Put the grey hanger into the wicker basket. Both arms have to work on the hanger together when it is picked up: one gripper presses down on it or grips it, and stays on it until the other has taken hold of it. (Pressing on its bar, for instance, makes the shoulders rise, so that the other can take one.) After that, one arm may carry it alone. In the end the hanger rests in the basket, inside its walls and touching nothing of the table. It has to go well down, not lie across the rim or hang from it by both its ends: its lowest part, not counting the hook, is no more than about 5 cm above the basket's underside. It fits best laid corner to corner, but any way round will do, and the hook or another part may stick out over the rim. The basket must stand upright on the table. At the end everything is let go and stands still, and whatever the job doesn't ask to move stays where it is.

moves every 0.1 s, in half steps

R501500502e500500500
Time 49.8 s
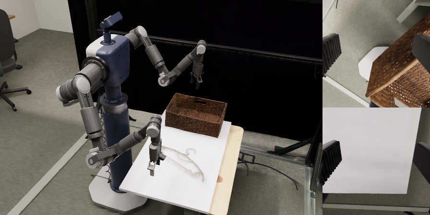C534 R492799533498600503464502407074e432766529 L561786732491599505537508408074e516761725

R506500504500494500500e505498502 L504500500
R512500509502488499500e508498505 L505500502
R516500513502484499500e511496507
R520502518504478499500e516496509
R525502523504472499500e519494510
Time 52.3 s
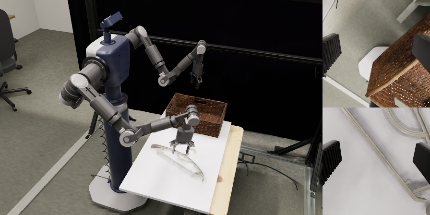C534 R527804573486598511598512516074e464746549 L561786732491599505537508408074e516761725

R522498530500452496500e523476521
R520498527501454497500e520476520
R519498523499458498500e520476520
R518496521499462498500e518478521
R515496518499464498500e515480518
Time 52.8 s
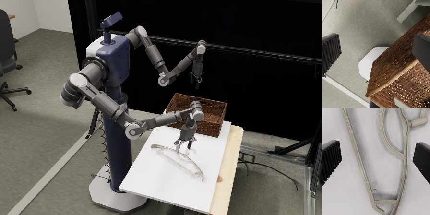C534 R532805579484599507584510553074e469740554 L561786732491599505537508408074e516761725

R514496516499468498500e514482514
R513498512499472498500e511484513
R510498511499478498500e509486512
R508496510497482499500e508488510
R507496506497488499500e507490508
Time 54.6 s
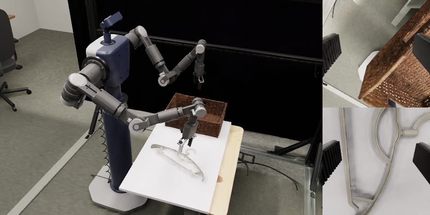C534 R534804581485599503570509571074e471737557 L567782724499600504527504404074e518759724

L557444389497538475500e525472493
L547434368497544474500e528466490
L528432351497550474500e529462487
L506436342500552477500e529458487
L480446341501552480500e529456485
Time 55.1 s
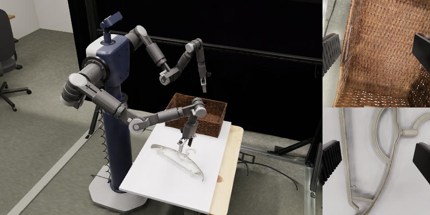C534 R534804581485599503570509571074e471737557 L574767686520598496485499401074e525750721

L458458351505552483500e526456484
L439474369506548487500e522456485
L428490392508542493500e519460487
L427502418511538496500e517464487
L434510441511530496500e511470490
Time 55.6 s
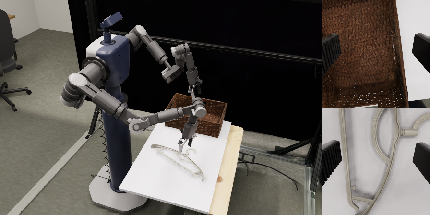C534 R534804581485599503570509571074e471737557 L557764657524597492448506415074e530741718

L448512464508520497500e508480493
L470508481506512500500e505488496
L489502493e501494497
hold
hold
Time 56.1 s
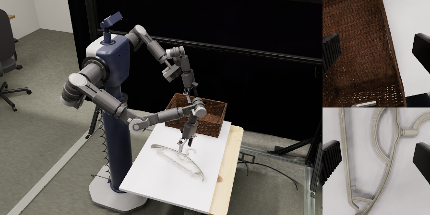C534 R534804581485599503570509571074e471737557 L552765653524597494442510419074e530739717

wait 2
L497508492498504501500e497508503
L488530474494512502500e491524503
L475558450492522503500e478544504
L458584426489532504500e465562502
L439600409484542504500e451578507
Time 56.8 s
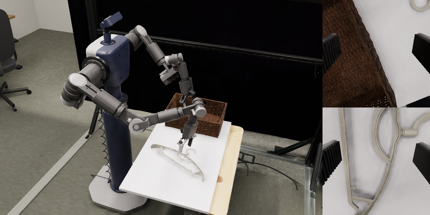C534 R534804581485599503570509571074e471737557 L546777640521596481426503432074e525747718

L421610401482548502500e440586509
L404612397479550501500e429590511
L391604395475552501500e420590514
L382592399473550497500e414586517
L378578406473546495500e413578517
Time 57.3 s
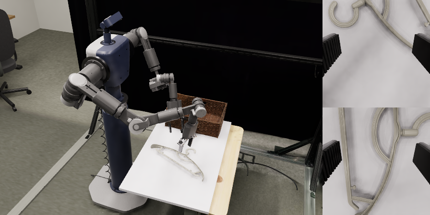C534 R534804581485599503570509571074e471737557 L521801611508587452403495474074e507769721

L378560417472544493500e413568517
L385542431474536493500e419558517
L402530447478528493500e431544515
L424518462483522494500e447532511
L454510479490512497500e467518508
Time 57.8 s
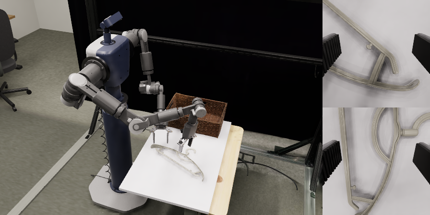C534 R534804581485599503570509571074e471737557 L498809596498575434400500503074e491780724

L480506492e486508503
L496500500
hold
hold
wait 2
R496504500501498502483 L499508498500500500460
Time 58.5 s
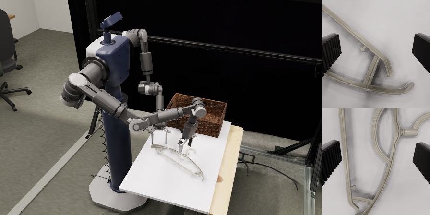C534 R534805581485599503570509571072e471737557 L497809595498575434400500504069e489781724

R492508501501498502483 L499514496498500501460
R489510500500500500487 L499518498500500500460
R489512500 L500518500500500500460
R493508498 L500510500500500500474
R494506500 L501512502500500500488
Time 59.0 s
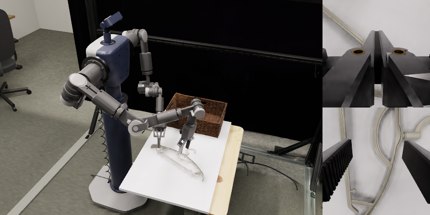C534 R533806582485599503569508572055e470739557 L496812594497574433400500504000e488782725

R492508501501498502500 L502512499e484506497
R492508501 L500512500e483504495
R494506500 L497510499
R494506500 L500510500
R494506500 L500510500
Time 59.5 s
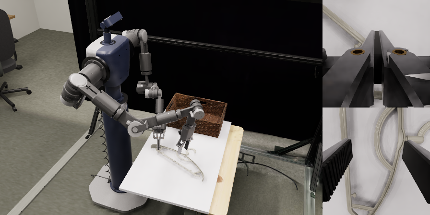C534 R531808582484599503569509572055e469740556 L495815594497574433400500505000e486783725

R496506500 L502508499
R496506500 L502508499
R496504501 L500506500
R496504501 L501506502
R496504500 L501506502
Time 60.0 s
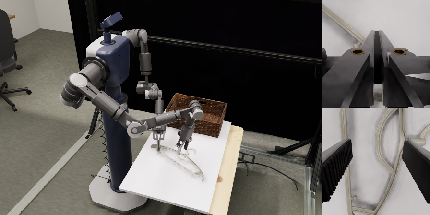C534 R530809582484599503569509572055e468742556 L495816594497574433400500505000e485783726

R496504500 L500506500
R497504499 L502506499e490502495
R498504501 Le490502495
R498504501 L500502500
R498504501 L500504500
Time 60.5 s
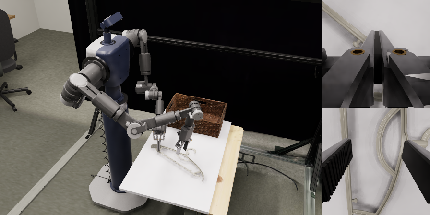C534 R530810582484599503569509572055e468742556 L496817594497574433400500505000e484784726

R498504501 L500506500
R497504499501498502500 L500506500
L501504502
R500502500 L501504502
R500504500 L501506502
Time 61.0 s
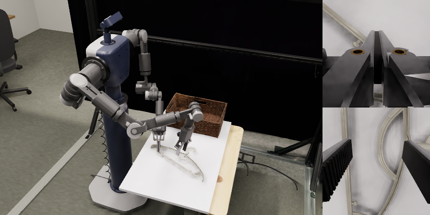C534 R529811582483598503568509573055e468743556 L495818593497573432400500505000e484784726

L501506502
L501504502
L501504502
L501504502
L501504502
L501504502
L501504502
L501504502
L501504502
hold
L501504502
L501504502
L503504503
L501504502
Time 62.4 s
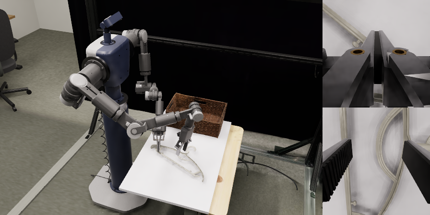C534 R529811582483598503568509573055e468743556 L495818593497573432400500505000e484784726

R499512498498500501472 L501504502
R499522496497500503472 L501504502
R497528499498500505479 L501502502
R498528501 L501502502
R498528501 L501504502
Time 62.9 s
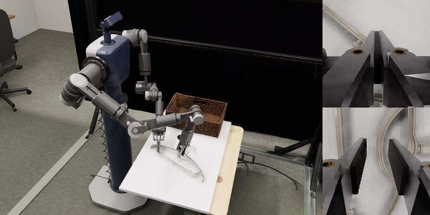C534 R529817581481598502568512572025e468743558 L495818593497573432400500505000e484784726

R497528499499500503500 L501504504
R498524501 L501504504
R499518503 L501504502
R500512500 L503504501
R500508500 L501504502
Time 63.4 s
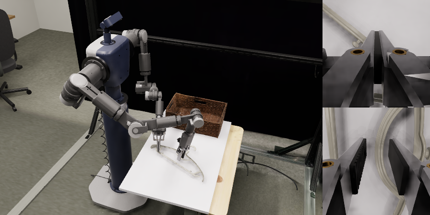C534 R529822581480598501568513572025e468744559 L495818593497573432400500505000e484784726

R500504500500500500474 L501504502
R498502501500500500474 L501504502
R498500501500500500484 L501502502
R500500500500500500489 L501502504
R500502500500500500489 L501504502
R500500500500500500489 L501504502
R500498500
R500496500
R500492500 L501498502
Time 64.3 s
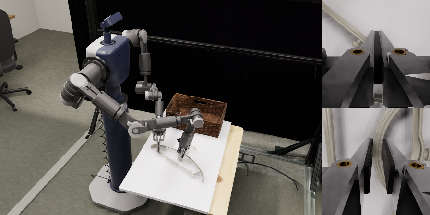C534 R529822581480598501568513572011e468744559 L495818593497573432400500505000e484784726

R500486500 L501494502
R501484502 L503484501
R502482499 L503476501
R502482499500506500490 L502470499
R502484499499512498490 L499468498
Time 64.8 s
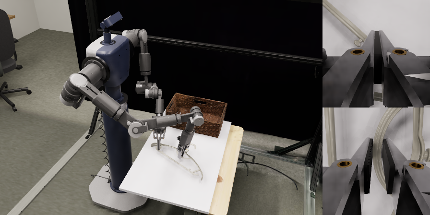C534 R529818582480598501570513570011e468743558 L496814594497574433400500504000e485783725

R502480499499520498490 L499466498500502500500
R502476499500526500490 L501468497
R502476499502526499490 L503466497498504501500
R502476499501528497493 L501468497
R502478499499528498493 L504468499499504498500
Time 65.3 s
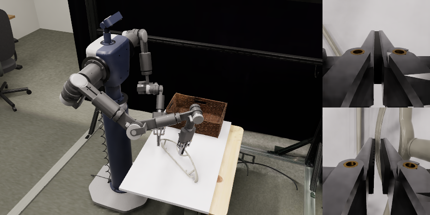C534 R529812582482598506585512551003e468744557 L495807594495574433400500507000e487781722

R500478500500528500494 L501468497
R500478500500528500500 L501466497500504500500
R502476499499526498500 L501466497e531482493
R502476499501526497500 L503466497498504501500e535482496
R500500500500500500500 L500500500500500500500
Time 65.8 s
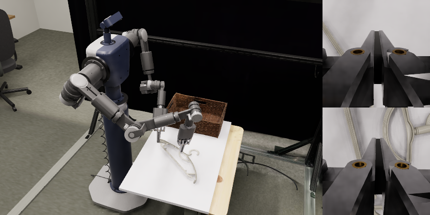C534 R529807582484598510594512532000e467745556 L496800594493574433400499510000e493778720

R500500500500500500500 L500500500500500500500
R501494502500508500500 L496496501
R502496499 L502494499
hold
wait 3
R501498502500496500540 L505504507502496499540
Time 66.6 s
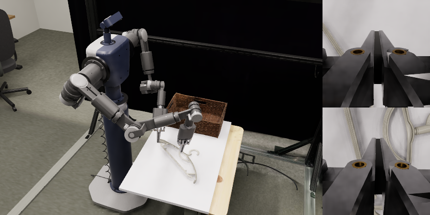C534 R529806582485598510594512531003e467745556 L496800594493575434400499510003e493778720

R501498504499492498540 L509512514504494499540
R502498506499492498540 L511516517504492500540
R504498505499490498540 L511516517504492500540
R503500503500494500536 L506510511503496501535
R501500504500494500525 L503510509503496501524
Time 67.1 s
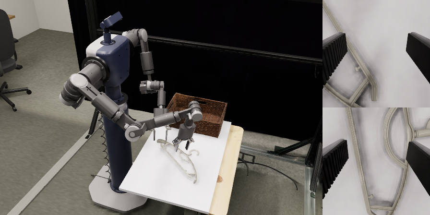C534 R529806582484598509592512536067e467744556 L498803597497577436400499504067e492779722

R501498504499492498511 L507510512504494499510
R501498502499494498500 L507510512504494499500
R501500502500494500500 L505510509
R501500502500494500500 L505510509503496501500
R501500504499494498500 L506510511503494501500
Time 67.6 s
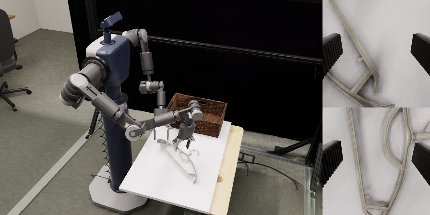C534 R529806583485599508591511541072e467744556 L500805600500578438400500500072e491780723

L505506509
R501500502500496500500 L503506508502496499500
R503498501502494499500 L505508507
L502506506502498499500
R501500502500496500500 L502506506
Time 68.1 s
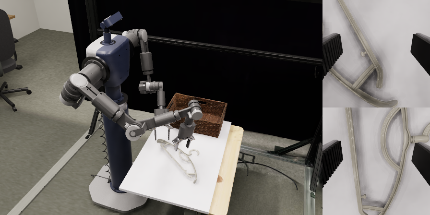C534 R530806584485599508589510544072e467744556 L501807602502579439400500497072e490780724

L502504506503498501500
R501500502500496500500 L502506506
L503502503500496500500
L503504503
R503500501499496498500 L501504502
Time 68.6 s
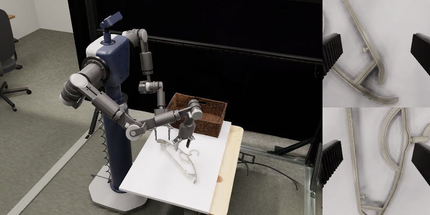C534 R530806584485599507589510545072e468744556 L502808603503580440400500495072e490781724

L501504504502498499500
L501504504
R501500502500496500500 L500502504
L501504504
L501504504503498501500
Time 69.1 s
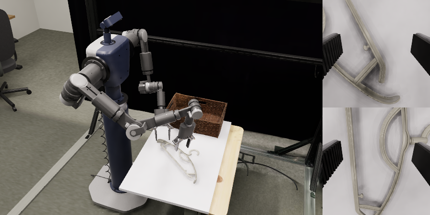C534 R530806584485599507588510547072e468743557 L503808604504580441400500494072e490781724

R501500502500498500500 L501504504
L503502501
R501500502500496500500 L503502503500498500500
L501504504
hold
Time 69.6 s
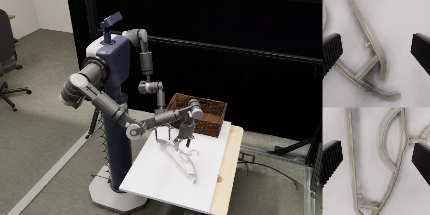C534 R530806584485599507587510549072e468743557 L503809605505581441400500493072e490781724

hold
hold
hold
R500502500500500500485 L500506500500500500460
R500506500500500500485 L501512497500500500460
R500508500500498500488 L500514496500500500460
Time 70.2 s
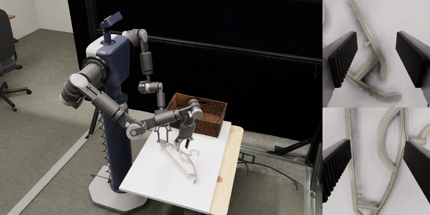C534 R530807584486599506587509549056e468743557 L503811604505581441400500492034e489781725

R498510501 L499516498500500500460
R499506503 L500510500500500500475
R499506503503500501500 L500510500500500500490
R500506500 L499510498
R500506500 L500510500
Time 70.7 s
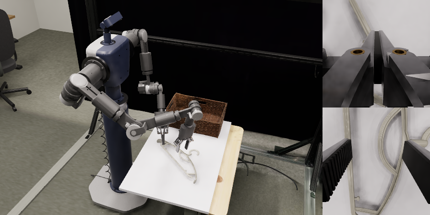C534 R530808584485599507586509550056e468744557 L503813604505581441400500492000e488782726

R500506500 L500510500
R500506500 L500510500e486504497
R498506501 L500510500e485504495
R498504501 L497508499
R500504500 L499506498
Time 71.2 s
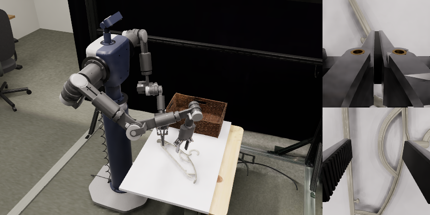C534 R530809585485599507586509550056e467744557 L503816604505581441400500493000e487783726

R500504500 L499506498
L500506500
R500504500 L500504500
L500504500
R500504500 L500504500
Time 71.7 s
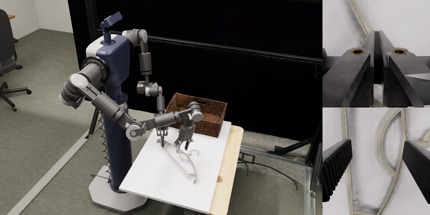C534 R530810585485599508586509550056e467744557 L502817604505581441400500493000e486783726

L500504500
L500504500
R500502500502498499500 L500504500
R500504500 L500506500
R498504501 L500506500
